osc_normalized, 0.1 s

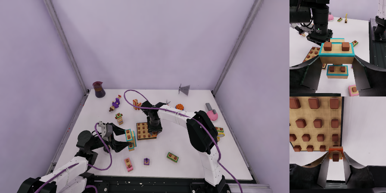R 307 -33 48, 21 1 -98, 11 -99 2, 31. L 201 111 192, 27 -96 9, -96 -27 0, 63. Camera -126 16 825, 70 2 -71, 2 -100 -1

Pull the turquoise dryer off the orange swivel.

[0.002, 0.003, -0.001, 0.005, 0.000, 0.001, 1.00, 0.000, 0.000, 0.000, 0.000, 0.000, 0.000, 0.48]
